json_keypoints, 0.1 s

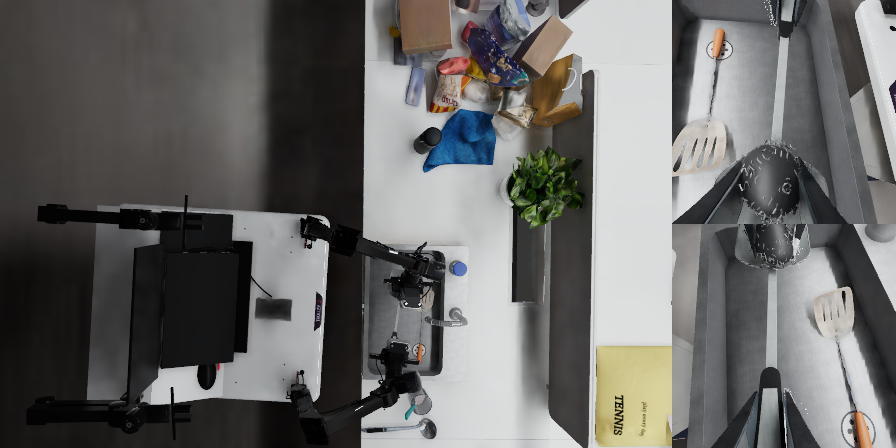R 320 -64 142, 5 69 -72, 100 -9 -1, 20. L 338 92 142, -13 -68 -72, -99 3 14, 38. Camera 67 349 2000, 2 -1 -100, 100 6 1
{"right": {"points": [313.8, -146.9, 229.3, 300.5, -62.5, 142.7, 340.3, -66.2, 142.2]}, "left": {"points": [352.9, 174.0, 228.5, 308.8, 93.0, 146.4, 366.6, 91.1, 138.0]}}

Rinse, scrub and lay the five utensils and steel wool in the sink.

{"right": {"points": [313.1, -146.6, 230.0, 309.3, -61.7, 144.7, 329.3, -63.4, 144.5]}, "left": {"points": [347.0, 203.0, 222.9, 324.2, 120.7, 138.0, 343.8, 121.6, 134.3]}}
